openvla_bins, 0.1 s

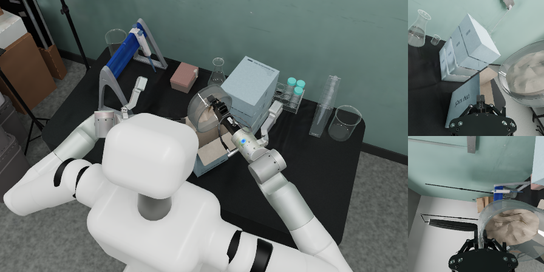R 23 -101 1086, -54 -72 44, 13 44 89, 9. L -73 -51 1267, 92 -6 39, 40 11 -91, 1. Camera 1255, 0 -55 -83

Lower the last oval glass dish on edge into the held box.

128 134 137 131 132 128 0 128 128 128 128 128 128 0
